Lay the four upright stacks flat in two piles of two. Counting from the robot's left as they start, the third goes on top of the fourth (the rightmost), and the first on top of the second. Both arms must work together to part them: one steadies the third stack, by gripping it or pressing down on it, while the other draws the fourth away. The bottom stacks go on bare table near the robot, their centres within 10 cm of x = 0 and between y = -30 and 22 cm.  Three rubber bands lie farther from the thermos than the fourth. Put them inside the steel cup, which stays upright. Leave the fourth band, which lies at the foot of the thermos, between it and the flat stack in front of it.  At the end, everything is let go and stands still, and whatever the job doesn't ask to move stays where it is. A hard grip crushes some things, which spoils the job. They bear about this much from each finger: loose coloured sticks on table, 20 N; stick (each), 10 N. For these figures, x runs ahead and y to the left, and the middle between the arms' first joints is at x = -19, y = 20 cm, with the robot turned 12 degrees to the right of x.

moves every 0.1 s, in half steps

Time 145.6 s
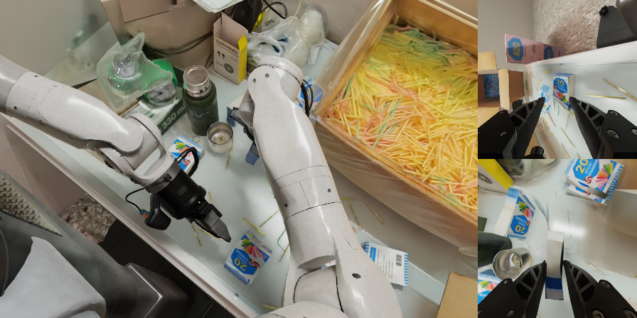C567 R513679335501597524590510457026e531612245 L493679283562560449450580533044e383608337

R516468394528538514490e557478339
R515468389532540515490
R529476391534540517490
R546482396532540515490
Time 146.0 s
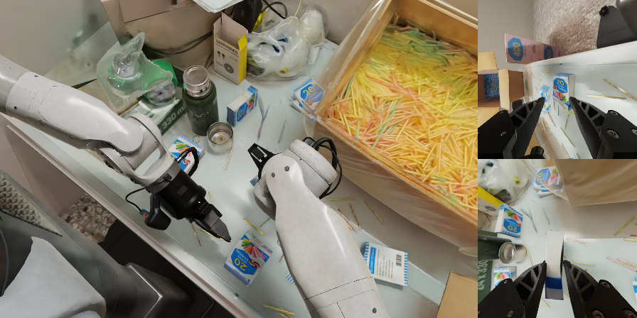C567 R519673314500588547570533437026e539603211 L493679283562560449450580533044e383608337

R569490406531542514490
R581498412528540514490e505394389
R591502414527542515490e505390422
R595504416528542516490
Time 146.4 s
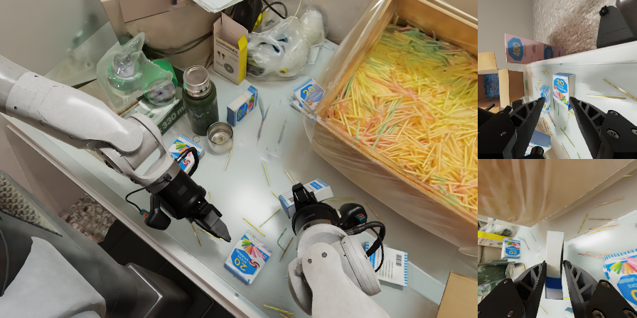C567 R536671298508575566543557430026e542582190 L493679283562560449450580533044e383608337

R602510416527540512490
R603514415526540510490
R600516417525540513490
R603516417525538513490
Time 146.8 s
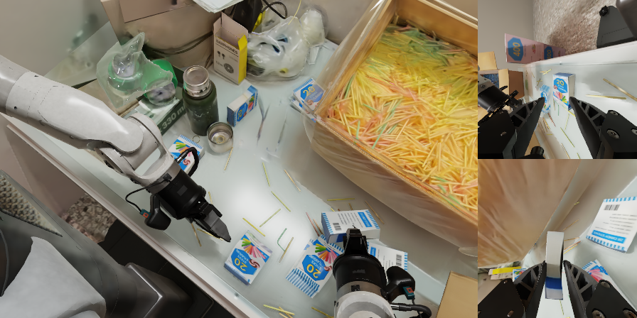C567 R556672283522560577515576436026e544568189 L493679283562560449450580533044e383608337

R602518423524536512490
R599520425521536511490
R563534451513524507490
R533548474507510502490
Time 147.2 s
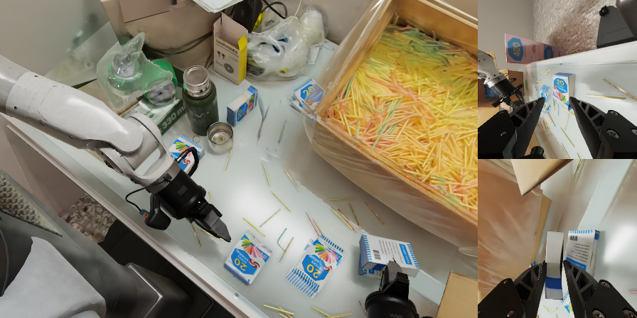C567 R572678270534553578496584445026e542572187 L493679283562560449450580533044e383608337

R514538495e471558479
R513524500e478540484
R507510499
R504502499
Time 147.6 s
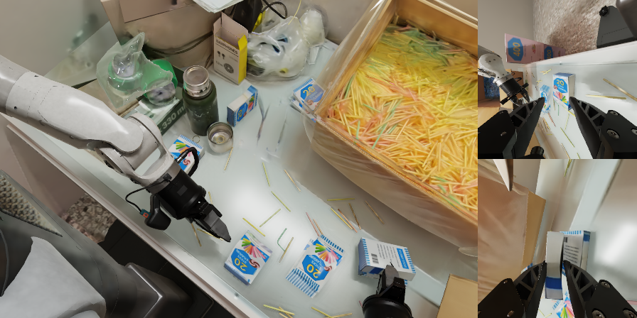C567 R573682270535552578495584446026e538579185 L493679283562560449450580533044e383608337

R504496502
R504496502
R504496502
R502498503
R502498503
hold
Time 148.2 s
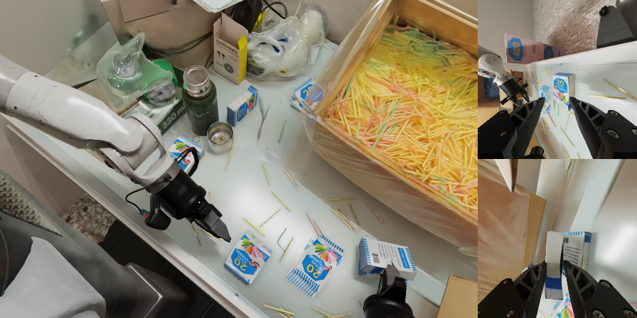C567 R573682270535551578496584447026e539579185 L493679283562560449450580533044e383608337

hold
hold
R498502494500500500519 L509502528508498514500
R496504488500500500519 L518502559518498526500
R494508476498500501515 L537490593529498531500
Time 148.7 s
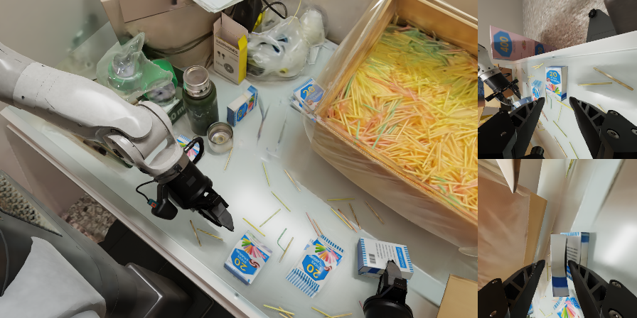C567 R573682269535550579496585447042e539579184 L494680291552573455439569540044e388607339

R494510469 L539494612532496538500
R492508463 L546488618531496537500
R489504460 L549486619530496535500e591490513
R488480461 L551482618527496532500e593490506
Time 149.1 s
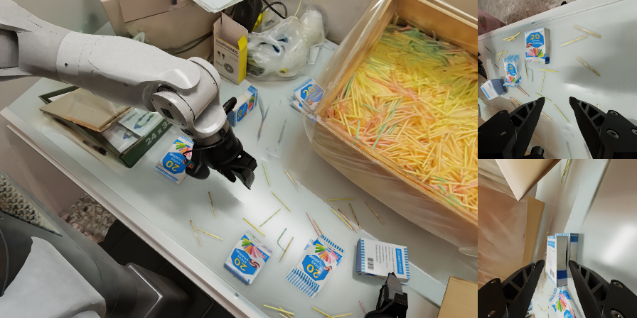C567 R572681263535550579496585447043e540575185 L503678315530592475423539550044e406603344

R485458464 L553480613524496527500
R479442463 L546480618522496526500
R475436458 L538480620521496524500
R475430451 L515478620519496521500
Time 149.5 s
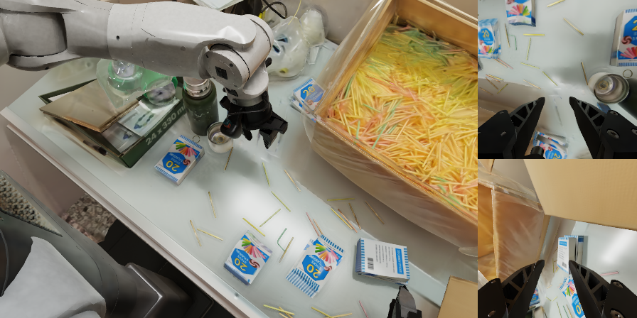C567 R570667256535550579496585448043e548558195 L511674338512599490417516554044e423597345

R475428446 L495478618516496521500
R483462462 L474480619514496517500
R491494485 L463478615513496513500
R496502495e490500477 L463500592509496511500
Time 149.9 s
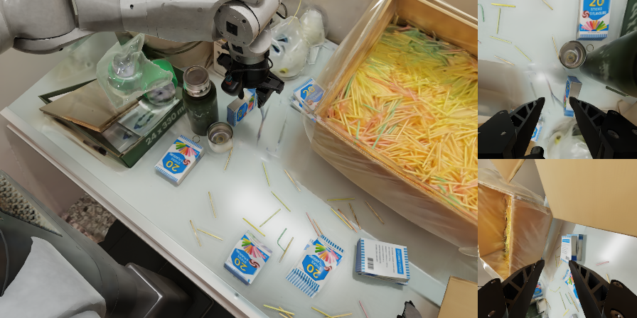C567 R568660250534551579496584447043e550548202 L505670361501600499415501553044e427591347

Re488500471 L476520564506498508500
L488520530e510486503
L496506508e504486505
L501496504
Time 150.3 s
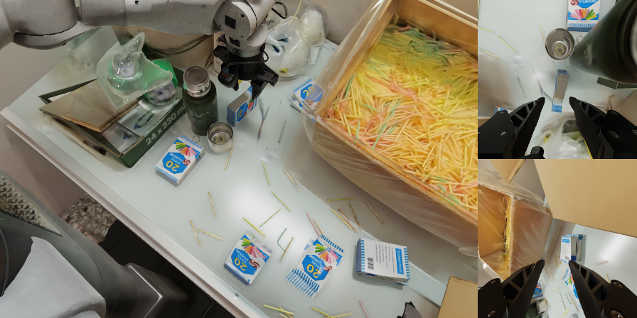C567 R568660250535551579496584447043e549548200 L503673367498600501415498553044e429589347

hold
hold
hold
hold
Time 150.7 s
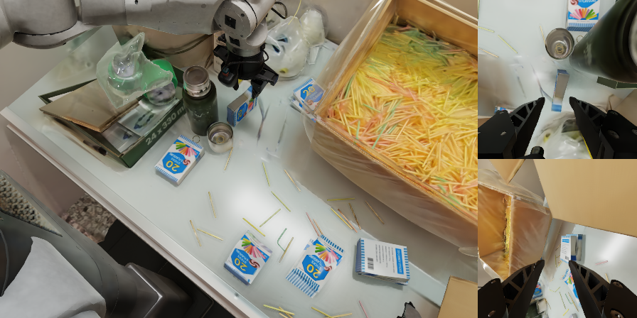C567 R568660250535551578496584447043e549548199 L503673367498600501415498552044e429589347

hold
hold
L501512502
L501524504
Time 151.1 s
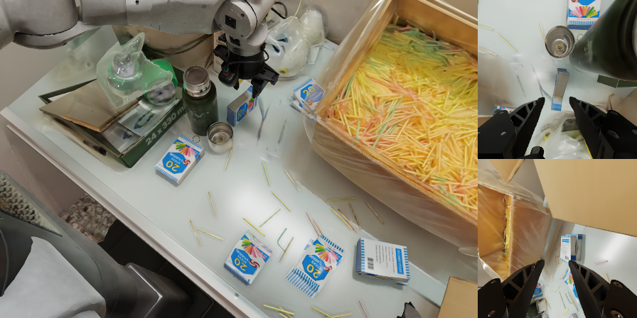C567 R568660250535551578496584447043e549548199 L503674368499600501415498552044e429589347

L498538501
L497544500
L496546498
L496546498
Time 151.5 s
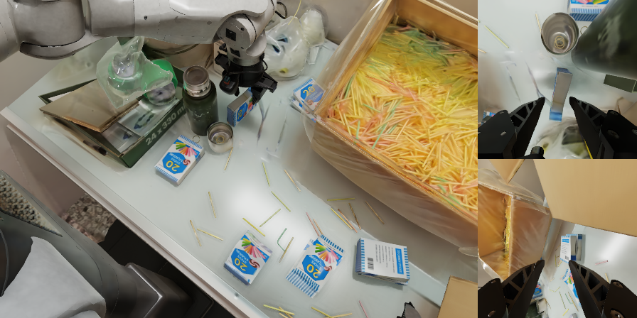C567 R568660250535551578496584446043e549548199 L503682368499600502415498552044e431592345

L498528497
L498510497
hold
hold
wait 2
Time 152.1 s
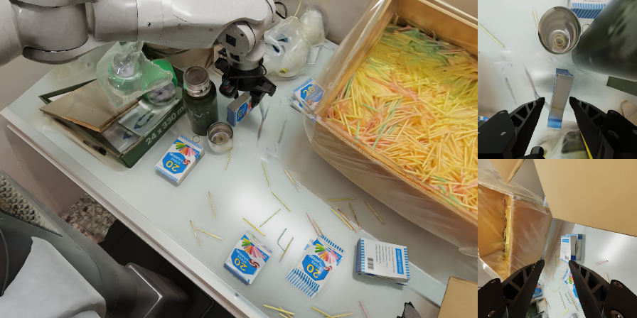C567 R568660250535551578496584446043e549548199 L503684368498600501415498552044e432593344

L500502497500498500460
L500502497500498500460
L500502497500500500471
L500502497500500500476
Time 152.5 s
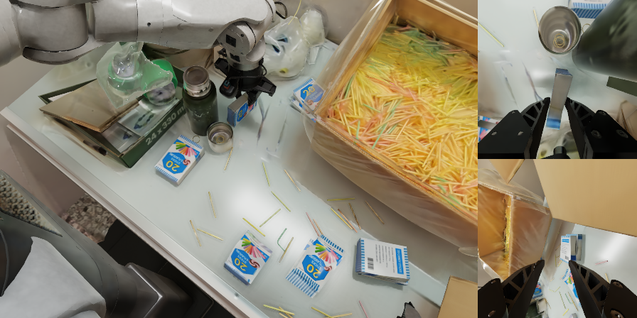C567 R568660250535551578496584446043e549548199 L503684368498600502414498552025e432593344

L500502497500500500476
L500502497499500498476
hold
hold
L497488492
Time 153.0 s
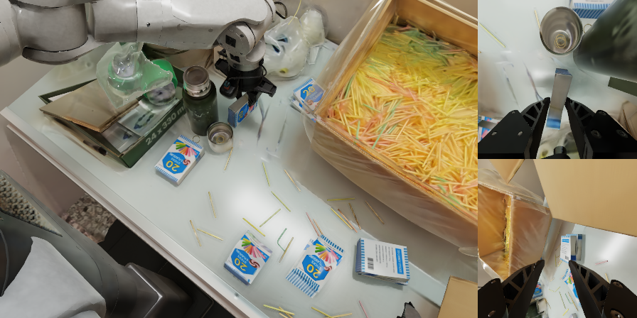C567 R568660250535551578496584446043e549548199 L503684367499600501414498552025e431593344

L496474485
L524458459493502488490
L551448438486504475490
L565448421481504469490
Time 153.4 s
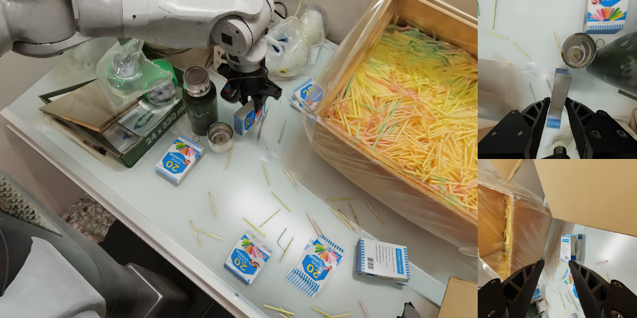C567 R568660250535551578496584446043e549548199 L509676357510599493416512552025e426593346

L568454414479504466490
L552466407479506466490
L536476406480506468490
L514492401479504470490
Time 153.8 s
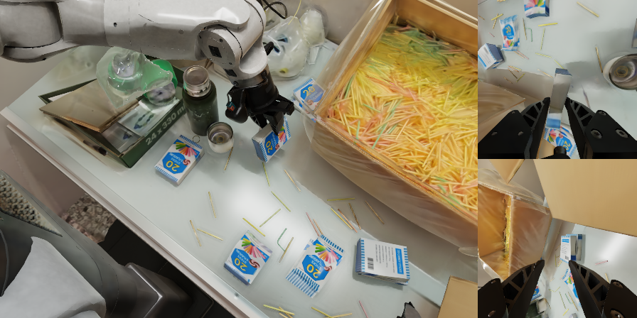C567 R568660250535551578496584446043e549548199 L518671337532592478424539551025e418597346

L497500396479504470490e436550484
L478514390482504474490e425556475
L469518385482504474490
L466518385482504474490
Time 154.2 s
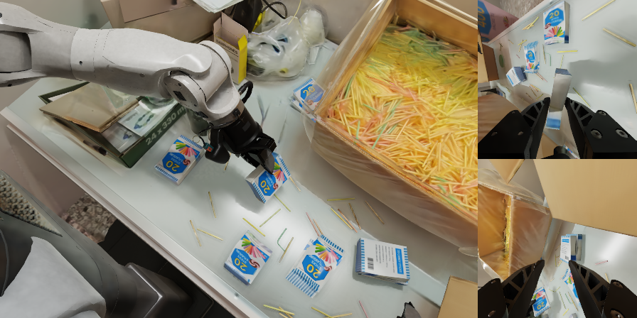C567 R568660250535551578496584446043e549548199 L514674315549580465435560546025e404607341

L464516386482504474490
L468508383483504475490
L469502382483504475490e446538453
L476494384483504475490e454538450
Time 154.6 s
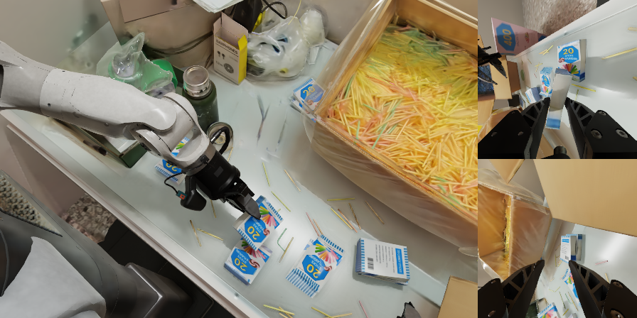C567 R568660250535551578496584446043e549548199 L508676291562564455449577539025e393614334

L478494390482504476490
L487514431488502484490
L491540469495500494490
L499538496
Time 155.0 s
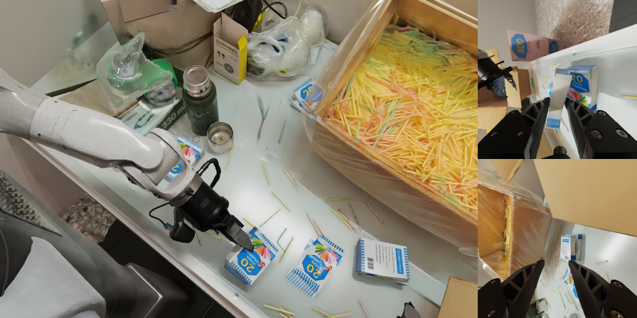C567 R568660250535551578496584446043e549548199 L506680278567554450458584534025e389618328

L499528498
L501514504
L500506503
L498504501
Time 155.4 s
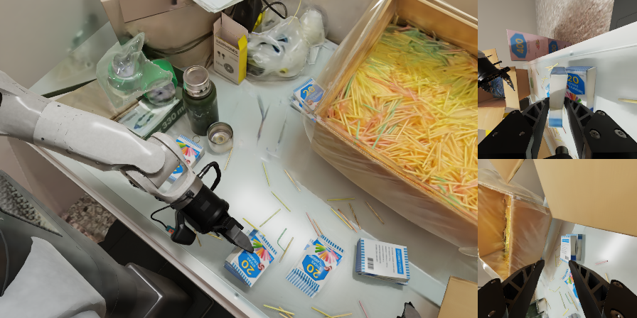C567 R568660250535551578496584446043e549548199 L506682278568554450458584534023e390619327

L498504501
L498504501
L500504503
L500502503
L498502501
hold
L494504505501502502522
L487506510501500502522
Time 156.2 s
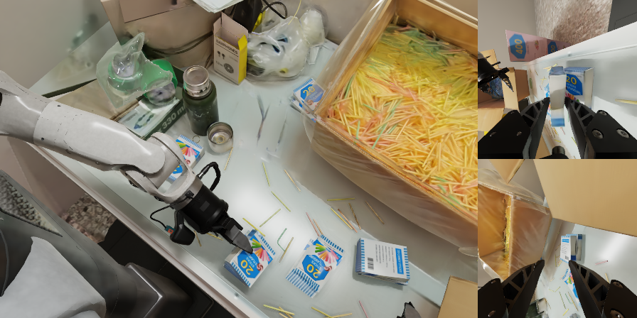C567 R568660250535551578496584446043e549548199 L505683278567555450457583535034e389619327

L484508515500500500517
L483504514
L476500518
L473496521
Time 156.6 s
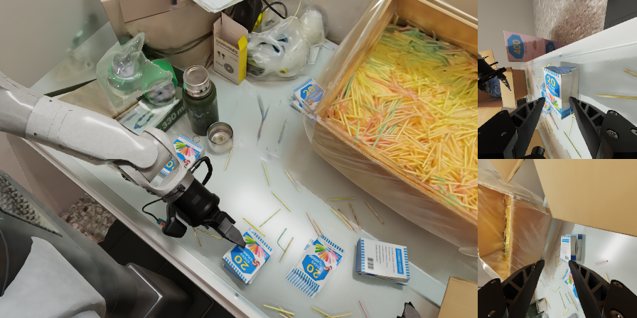C567 R568660250535551578496584446043e549548199 L500684282566555450457583535043e385616329

L475474520
L475454520
L475430520
L474414522
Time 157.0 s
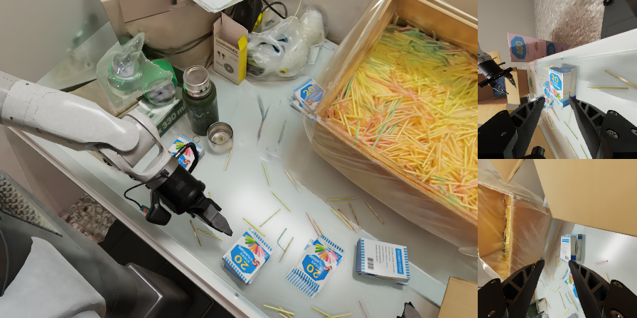C567 R568660250535551578496584446043e549548199 L493675287566556450456583534043e378610332

L471402525
L466400529e443450509
L482438516e466472501
L497476500
